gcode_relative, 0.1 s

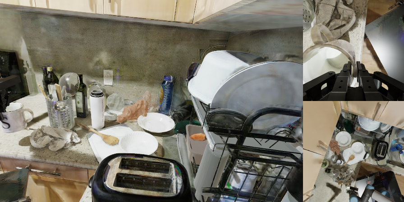R 151 350 170, 2 5 -100, -52 -85 -5, 9. Camera 352 -403 519, 51 77 -39, 85 -51 10

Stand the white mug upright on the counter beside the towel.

G91 G1 X-1.4 Y25.8 Z-4.6 A0.0 B0.1 C1.0 S0.0
